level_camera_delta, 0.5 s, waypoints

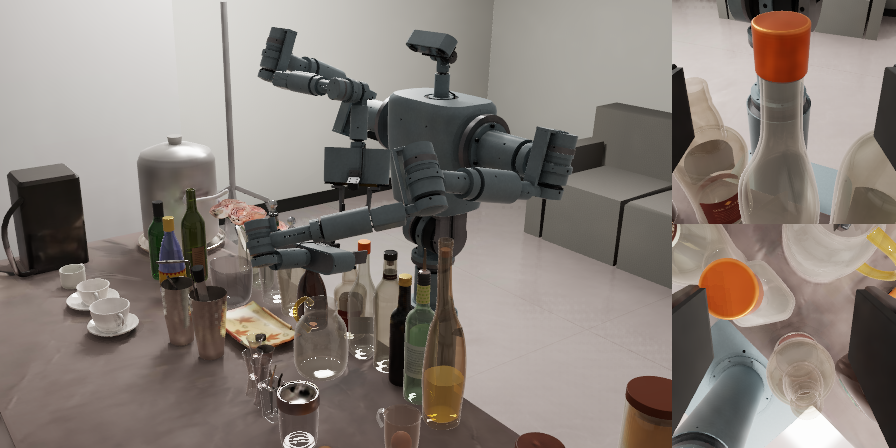R 44 609 1690, -5 96 -28, -98 1 18, 52. L 30 661 1612, 57 26 78, 81 0 -59, 70. Camera 958, 0 34 94, 100 0 0

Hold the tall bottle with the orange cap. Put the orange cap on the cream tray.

R527495494500498500499 L498498502500500500499
